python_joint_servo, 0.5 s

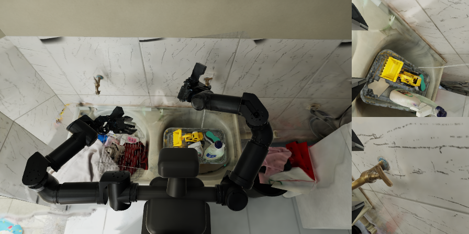R joints 56 -155 -63 -101 -156 -18 -90, 574 -133 403, 64 -48 -60, -58 -82 2, 71. L joints -43 95 -46 -127 67 29 -37, 394 253 252, 32 -69 -65, -91 -42 0, 69. Camera -147 -4 1326, 49 1 -87, 2 -100 0
right.servo_j([0.972, -2.712, -1.093, -1.762, -2.731, -0.309, -1.568])
right.gripper.move(0.071)
left.servo_j([-0.747, 1.662, -0.798, -2.212, 1.176, 0.498, -0.651])
left.gripper.move(0.069)

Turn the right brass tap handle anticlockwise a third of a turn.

right.servo_j([0.866, -2.889, -0.964, -1.593, -2.918, -0.401, -1.567])
right.gripper.move(0.072)
left.gripper.move(0.070)
